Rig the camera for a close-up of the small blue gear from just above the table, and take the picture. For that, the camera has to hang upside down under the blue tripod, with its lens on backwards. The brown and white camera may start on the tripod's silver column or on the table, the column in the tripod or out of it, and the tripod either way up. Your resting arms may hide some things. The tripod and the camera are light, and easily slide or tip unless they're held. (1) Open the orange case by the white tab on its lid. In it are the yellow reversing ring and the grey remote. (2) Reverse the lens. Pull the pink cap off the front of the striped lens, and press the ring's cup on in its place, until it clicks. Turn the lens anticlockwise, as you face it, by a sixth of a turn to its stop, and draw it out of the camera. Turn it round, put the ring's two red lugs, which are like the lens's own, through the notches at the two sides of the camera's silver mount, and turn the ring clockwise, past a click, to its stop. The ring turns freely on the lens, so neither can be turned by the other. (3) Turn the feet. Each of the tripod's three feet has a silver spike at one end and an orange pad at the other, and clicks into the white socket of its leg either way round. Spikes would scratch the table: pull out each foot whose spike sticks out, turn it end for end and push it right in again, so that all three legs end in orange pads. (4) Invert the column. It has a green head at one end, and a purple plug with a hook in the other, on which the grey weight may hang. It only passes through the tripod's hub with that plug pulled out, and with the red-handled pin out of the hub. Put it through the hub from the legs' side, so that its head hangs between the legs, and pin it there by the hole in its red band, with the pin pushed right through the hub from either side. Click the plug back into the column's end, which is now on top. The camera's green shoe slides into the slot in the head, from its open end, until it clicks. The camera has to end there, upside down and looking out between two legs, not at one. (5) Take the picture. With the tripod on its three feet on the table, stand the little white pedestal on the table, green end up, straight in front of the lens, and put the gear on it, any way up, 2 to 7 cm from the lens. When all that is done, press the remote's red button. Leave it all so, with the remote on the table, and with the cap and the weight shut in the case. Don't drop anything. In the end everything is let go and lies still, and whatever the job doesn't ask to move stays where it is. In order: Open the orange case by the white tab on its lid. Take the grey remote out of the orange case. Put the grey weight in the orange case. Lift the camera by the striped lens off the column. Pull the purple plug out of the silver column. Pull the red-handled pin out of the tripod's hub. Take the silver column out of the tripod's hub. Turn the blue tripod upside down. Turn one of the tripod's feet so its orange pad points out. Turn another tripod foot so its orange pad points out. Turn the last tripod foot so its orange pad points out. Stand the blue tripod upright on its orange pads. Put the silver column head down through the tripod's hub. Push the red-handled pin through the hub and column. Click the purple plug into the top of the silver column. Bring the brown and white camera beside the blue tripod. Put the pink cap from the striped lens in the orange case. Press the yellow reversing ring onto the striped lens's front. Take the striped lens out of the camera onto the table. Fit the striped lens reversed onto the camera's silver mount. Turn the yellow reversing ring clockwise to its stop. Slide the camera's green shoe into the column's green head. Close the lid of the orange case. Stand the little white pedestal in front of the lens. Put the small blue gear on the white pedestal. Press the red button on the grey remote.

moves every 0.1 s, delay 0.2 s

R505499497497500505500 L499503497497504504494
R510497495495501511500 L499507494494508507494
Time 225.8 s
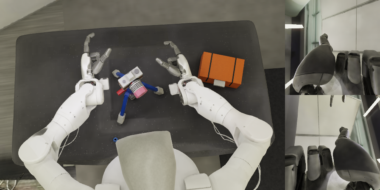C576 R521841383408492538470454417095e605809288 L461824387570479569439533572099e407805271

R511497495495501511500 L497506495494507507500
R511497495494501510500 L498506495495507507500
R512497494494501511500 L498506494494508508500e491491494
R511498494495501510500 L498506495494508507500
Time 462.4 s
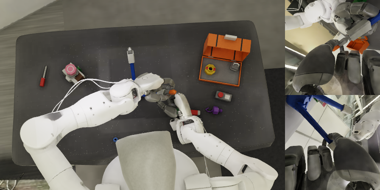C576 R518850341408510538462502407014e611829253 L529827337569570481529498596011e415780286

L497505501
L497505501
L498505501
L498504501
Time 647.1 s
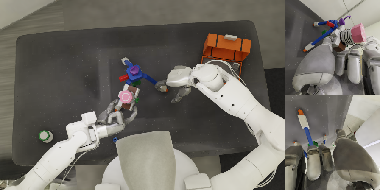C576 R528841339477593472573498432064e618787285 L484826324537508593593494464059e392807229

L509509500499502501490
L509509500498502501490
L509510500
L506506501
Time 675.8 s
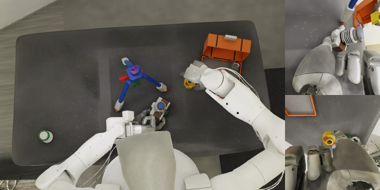C576 R554853355511599508562499421045e622784280 L516877325548531582586498450059e418834247

R488496492500490500490
R488497492500491500490
R489497492500491500490
R489497493500491500490
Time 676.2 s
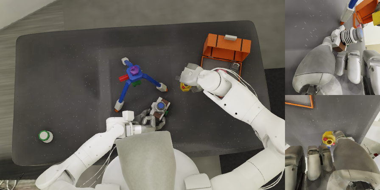C576 R549852352510599509572499431045e621784281 L516877325548531582586498450059e418834247

R488497493500491500490
R488497492500491500490
R488497492500491500490
R489497492500491500490
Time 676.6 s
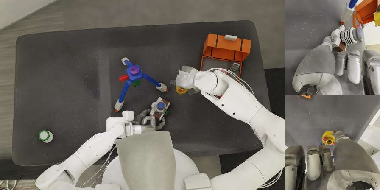C576 R545851348509599510581499441045e620783282 L516877325548531582586498450059e418834247

R488498492500490500490
R488499492500490500490e495489507
R488499492500491500490e495487508
R489498494501491500490
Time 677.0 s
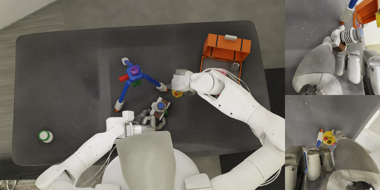C576 R540850344508599511588498453045e619782284 L516877325548531582586498450059e418834247

R489501493501491500490
R489502492500491500490
R488503492500490500490
R488503493500491500490e491488509
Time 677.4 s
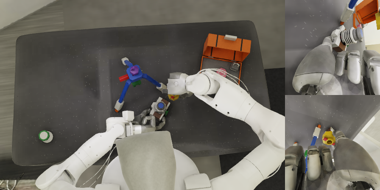C576 R535850341506599512594499465045e616779287 L516877325548531582586498450059e418834247

R493502495500495500490e493485507
R494500498501495500490
R492502495500494500490
R492503495500494500490
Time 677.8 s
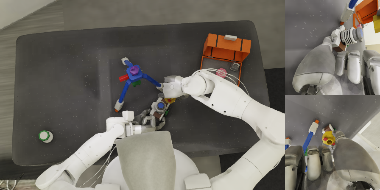C576 R532851339505599513597499475045e614776290 L516877325548531582586498450059e418834247

R493503495500494500490e492488507
R494503495500495500490e491485508
R494500497501495500490
R495501497500496500490
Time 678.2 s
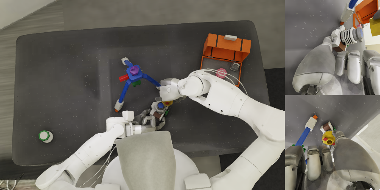C576 R529853337504599513599499483045e611774292 L516877325548531582586498450059e418834247

R495502498500497500490
R496502497500497500490e492489505
R496502497500496500490e491486506
R496500499500497500490
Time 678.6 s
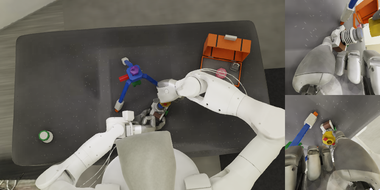C576 R527854335503599513599499488045e609772294 L516877325548531582586498450059e418834247

R496501498500498500490
R497501498500497500490
R497501498e492490504
R497501498500498500490e491487504
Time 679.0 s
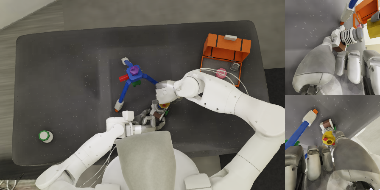C576 R525854335502599514600499492045e606769295 L516877325548531582586498450059e418834247

R496500499501497500490
R497501498
R497501498500498500490
R497501498500497500490e492491504
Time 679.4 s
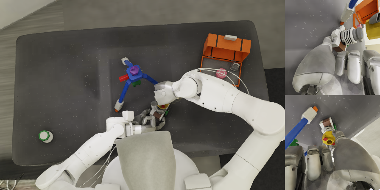C576 R524854334502599514600499495045e604766297 L516877325548531582586498450059e418834247

R497501498e490489504
R497500499500498500490
R497501499
hold
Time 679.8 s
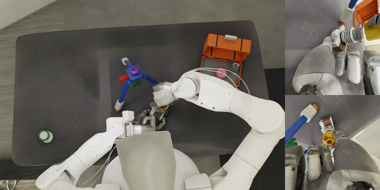C576 R523855333502599514600499499045e602763298 L516877325548531582586498450059e418834247

Re497495501
Re497495501
hold
hold
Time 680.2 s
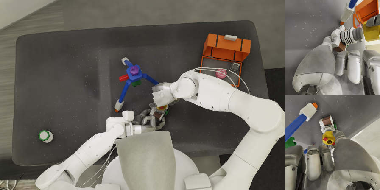C576 R523855333502599513600499499045e600763298 L516877325548531582586498450059e418834247

hold
R500502500500499501490
R500505500499498501490
R500507499
R500505499499499501490
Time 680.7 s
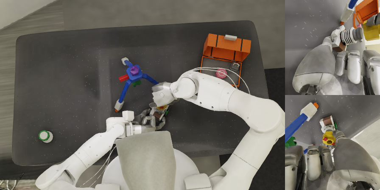C576 R523856333500599513600500500045e600763298 L516877325548531582586498450059e418834247

R500505500e492493503
R500505500e490490503
R499503500
R500503500
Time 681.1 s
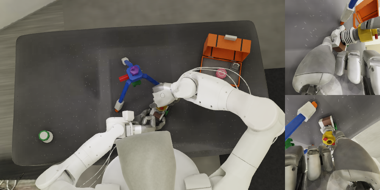C576 R523858333499599512600500501045e598762299 L516877325548531582586498450059e418834247

R500504500
R500504500e493495502
R501504500e491493503
R500503500
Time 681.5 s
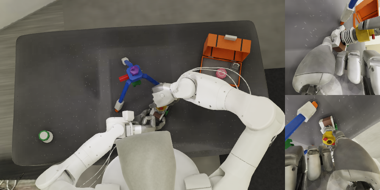C576 R522859333499599512600501501045e596761300 L516877325548531582586498450059e418834247

R500503500
R501503500
R501504500
R500504500e492495502
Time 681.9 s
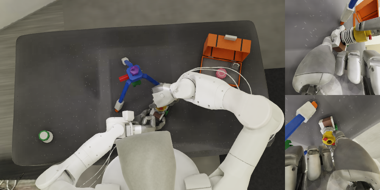C576 R522860333499599512600501501045e594760301 L516877325548531582586498450059e418834247

R500504499e491494503
R500503500
R501502500
R501502500
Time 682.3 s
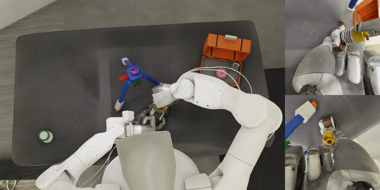C576 R522861333499599512600501502045e592759302 L515877325548531582586498450059e418834247

R501502500
R501502499
R501502499
R501502500
R501502500
R501502499
R501502499
R502502500
R502502500
R501502499
R501502499
R501502500500501499532
R502502500500501499532
R501501499500500500520
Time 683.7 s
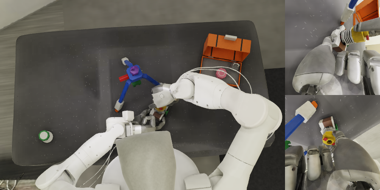C576 R522862333499599512600501501053e592759302 L515877325548531582586498450059e418834247

hold
hold
hold
hold
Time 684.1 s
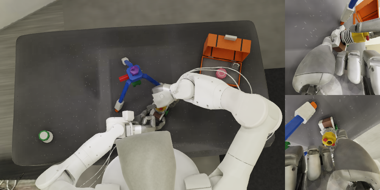C576 R522862333499599512600500501071e593759301 L516877325548531582586498450059e418834247

R500501499497508502500
R501501498495515504500
R502502498495518504500
R501502499496518504500
R501501499496518504500
R501501498495518504500
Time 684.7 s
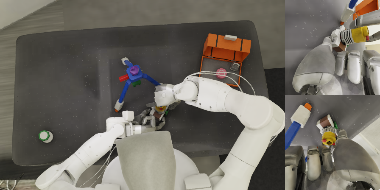C576 R523862332496600506597506476071e597761300 L516877325548531582586498450059e418834247

R501501498495518504500
R501501498495518504500
R501501498495517505500
R501501498495518505500
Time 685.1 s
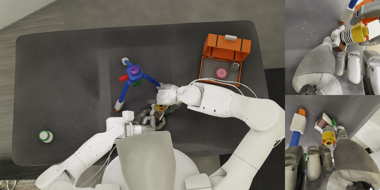C576 R523863332490600501586509450071e602763297 L515877325548531582586498450059e418834247

R501501498495518504500
R501501498495518504500
R501502498495518504500
R501502498495518504500
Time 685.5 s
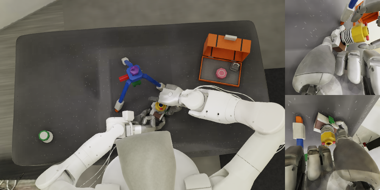C576 R523863331483599497569510428071e607766294 L515877325548531582586498450059e418834247

R500502498495517504500
R500503499495518504500
R501504499496516504500e508512495
R501504498497514504500e507512495
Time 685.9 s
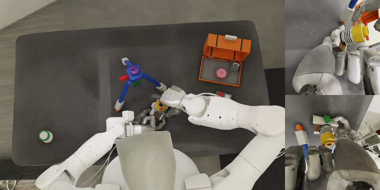C576 R523864330476597496547508412071e610769293 L516877325548531582586498450059e418834247

R500504498497512503500
R500503498496511503500
R500503499496512503500
R500503499497511502500
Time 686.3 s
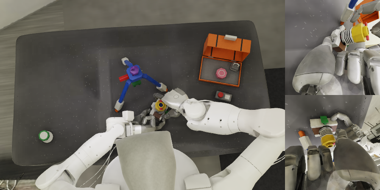C576 R523865330471596496529505404071e612773291 L516877325548531582586498450059e418834247

R500503498497511503500
R500504498497512503500
R500504499497512503500
R500503499497512503500
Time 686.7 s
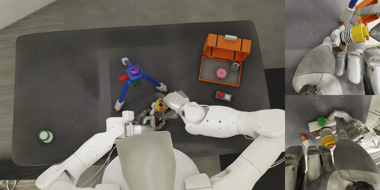C576 R524867330466594498511501401071e612775291 L516877325548531582586498450059e418834247

R500503498496512503500
R500503498496511503500
R500502499498506501500e483483514
Re489489508
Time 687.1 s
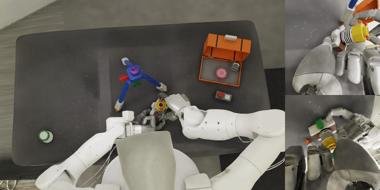C576 R524868329462592499493496400071e611776292 L516877325548531582586498450059e418834247

hold
hold
hold
R499501501
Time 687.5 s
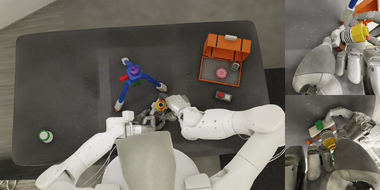C576 R524868329462592499492496400071e608773295 L516877325548531582586498450059e418834247

R498502501
R498503501
R498503501e486491509
R499502501500500499460e487490508
R499499502501499499460
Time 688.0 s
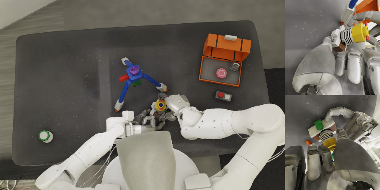C576 R523870329462592499492495400071e606773296 L516877325548531582586498450059e418834247

R500500500500500500483
R500501500500500500490
R500501500500500500490
R500500500500500500490
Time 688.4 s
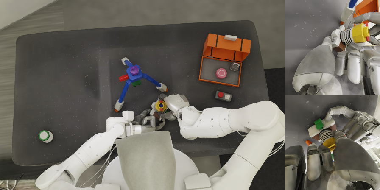C576 R523869330462593500493497400044e604771297 L516877325548531582586498450059e418834247

R501500499
R501501499
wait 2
R500501500500494499490
R501501501500487499490
R501500501499485500490
R501500501499486500490
R501500501500486500490e496492501
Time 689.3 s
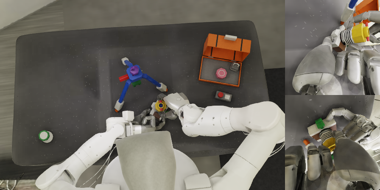C576 R523869330463593494508496400044e604769297 L516877325548531582586498450059e418834247

R501500501500486500490e495493502
R501500501500485499490
R501500501500485499490
R501500502500486500490
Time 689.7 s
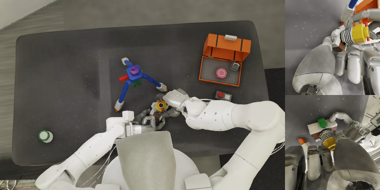C576 R523869330465593486529496404044e604767297 L516877325548531582586498450059e418834247

R501500502500486500490
R500501502501486500490
R500501502501486499490
R501501502500486499490
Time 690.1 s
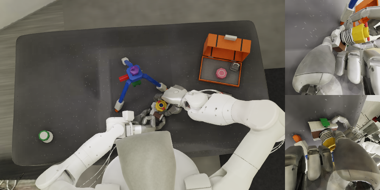C576 R523869331469593479549497413044e602767298 L516877325548531582587498450059e418834247

R501500502500485500490
R500500502500486500490
R500501502500486499490
R500501502500486499490
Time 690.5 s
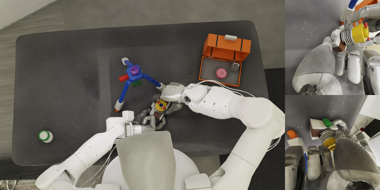C576 R523869331474593473567497426044e598768300 L516877325548531582587498450059e418834247

R500500502500486500490e493507504
R500500503501486500490e494508504
R500501503501486500490
R500501502500492499490
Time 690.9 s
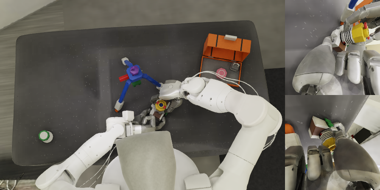C576 R523869331481593468582497442044e595769302 L516877325548531582587498450059e418834247

hold
hold
hold
hold
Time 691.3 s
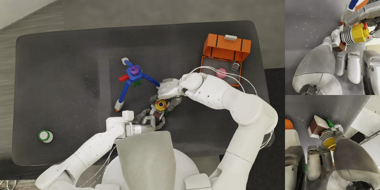C576 R523869332484593466585496448044e593770303 L515877325548531582587498450059e418834247

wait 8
R501494501
R501488501
R500490502
R499489502 L497503500
R499485501 L497504500
R499488502 L497504501
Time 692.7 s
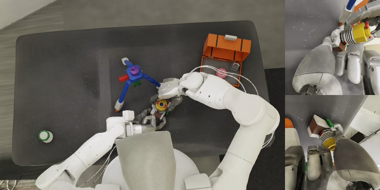C576 R523866331485593466585495448044e594768302 L516876325549530582586497449059e418834247

R500496501e506502497 L499500502
Re505504498 L500499502
L500499502
L499499502
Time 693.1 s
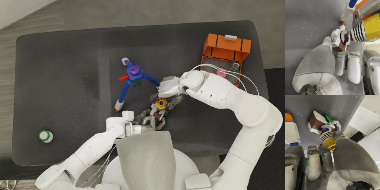C576 R523863332484593466585496448044e596767301 L516877325549532581586498449059e418834247

L499500502
L499500502
L499500502
L499499502
L499499502
L499500502
L498500503
L498500503
L499500502
L499499502
L499499502
R501494502496504505490 L499499502
R503489503491509509490 L499499502
R503493502494507506490 L499500502
R502492502494506506490
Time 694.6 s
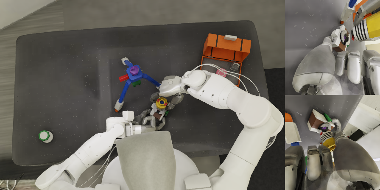C576 R523860333476589462582498443044e598769300 L516877325549531581586498449059e418834247

R502488503490509509490
R503493502493506506490e514513493
R503493502494506506490e514514491
R503489504491510509490
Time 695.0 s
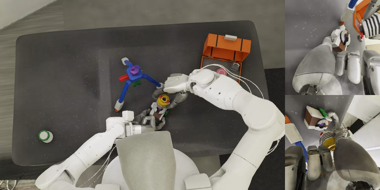C576 R524857334464582456577499436044e603772298 L515877325548531582586498450059e418834247

R502492502493507507490
R502492502493506507490
R503488503491509509490
R504493502494506506490
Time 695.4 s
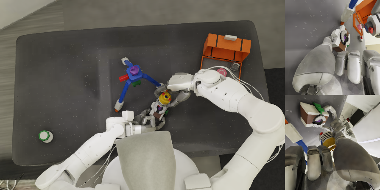C576 R525853335450572452569500427044e608776295 L515877325548531582586498450059e418834247

R502492502493506506490
R503489503490509509490
R502493502494506506490
R502493501494506506490
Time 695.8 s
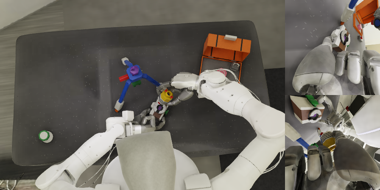C576 R526849336437560451560497420044e612781291 L515877325548531582586498450059e418834247

R502488503490509509490
R503492502493506506490
R502492502494506506490e509511489
R502488503491509509490e511513486
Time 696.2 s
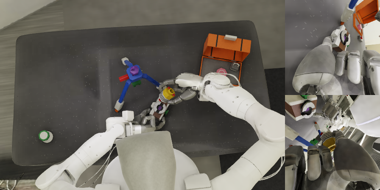C576 R527846337427549452552494415044e615784287 L515877325548531582586498450059e418834247

R503494501493507506490
R502492501493507507490
R502488503491509509490
R502492502494506506490
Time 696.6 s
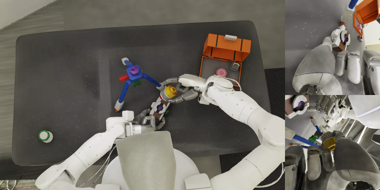C576 R528841338417535456543490410044e618787283 L515877325548531582586498450059e418834247

R502492503494506506490e506509490
R503488504491509509490e508511487
R503494501493506507490
R503493503494504507490
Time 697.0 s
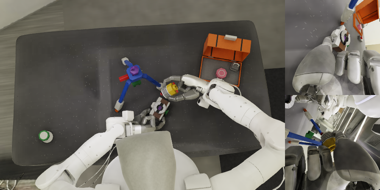C576 R529837340409520463534483408044e621789280 L515877325548531582586498450059e418834247

R505489506492506510490
R504492504494505508490
R504493504494503508490e501510494
R506491506493503511490e501513494
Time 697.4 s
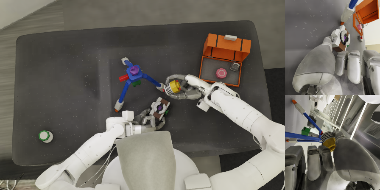C576 R530834341405506468530478407044e622792278 L515877325548531582586498450059e418834247

R506494505493503509490
R505493505493502509490
R506491507493503512490
R505492506494503510490
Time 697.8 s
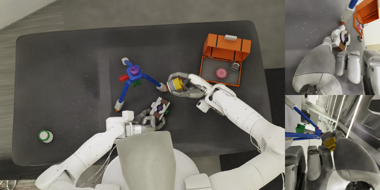C576 R533830344404490472530473408044e622795276 L515877325548531582586498450059e418834247

R505492506494502510490e500513494
R506490507493503511490e500515492
R505494505493503510490
R505493505493502510490
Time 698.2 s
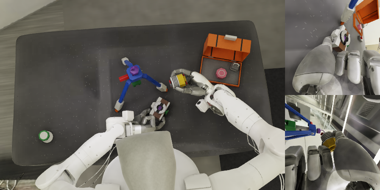C576 R535826347406472479530468410044e622798275 L515877325548531582586498450059e418834247

R506491507493503511490
R505492506494503510490
R505492505494502510490e499513492
R506490507493503511490e499516490
